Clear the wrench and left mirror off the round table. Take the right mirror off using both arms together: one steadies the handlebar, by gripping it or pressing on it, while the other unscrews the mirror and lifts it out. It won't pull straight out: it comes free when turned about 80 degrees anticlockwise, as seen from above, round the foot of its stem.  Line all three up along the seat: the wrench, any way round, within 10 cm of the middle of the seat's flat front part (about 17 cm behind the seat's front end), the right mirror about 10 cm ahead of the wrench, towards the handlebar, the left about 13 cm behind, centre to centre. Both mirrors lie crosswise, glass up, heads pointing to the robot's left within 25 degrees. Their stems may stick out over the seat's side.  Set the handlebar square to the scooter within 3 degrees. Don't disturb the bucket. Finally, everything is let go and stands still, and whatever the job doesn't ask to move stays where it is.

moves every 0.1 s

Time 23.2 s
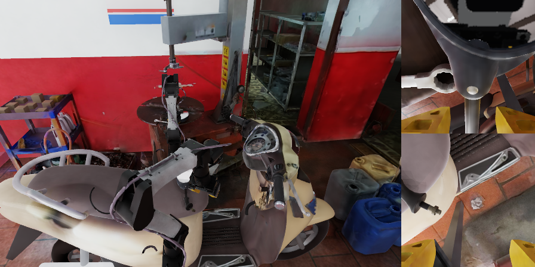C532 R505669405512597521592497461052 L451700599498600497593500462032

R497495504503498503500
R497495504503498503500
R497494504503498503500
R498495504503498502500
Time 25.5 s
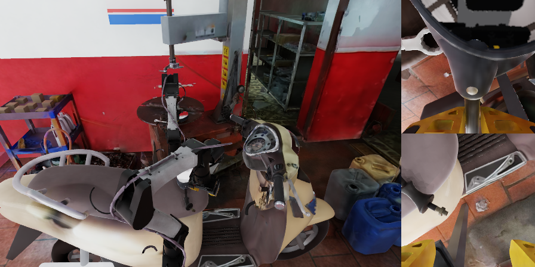C532 R504668406509597524593501463052 L452696593498599489592498462010

L500478515509500500491
L500478515509500500491
L500481513508500500491
L500488508505500500491
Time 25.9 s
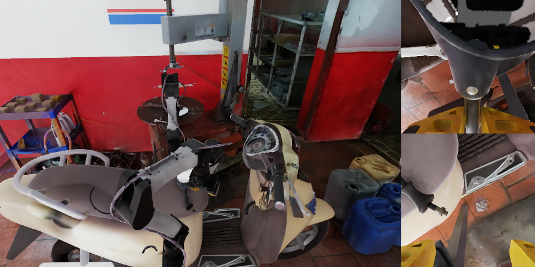C532 R504668406509597524593501463052 L451691597497600497592502462010

L501496502
hold
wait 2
L520492509499515499491
L539484518499529499491
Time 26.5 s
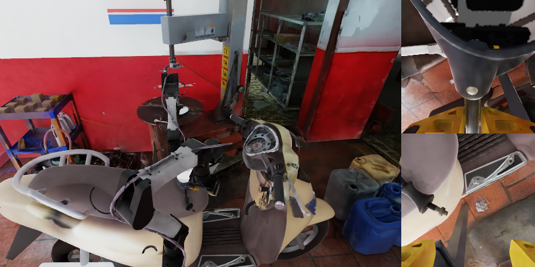C532 R504668406509597524593501463052 L453688597497600497590501457010

L559479518501545499491
L569484510500554499491
L564488480497558500491
L557490461497559500491
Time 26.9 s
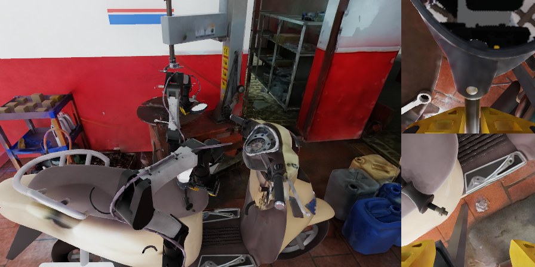C532 R505668406509597524593501463052 L475680599497600500555502417010

L545488442498559500491
L536487428499560500491
L534493428498560501491
L535499433497561502491
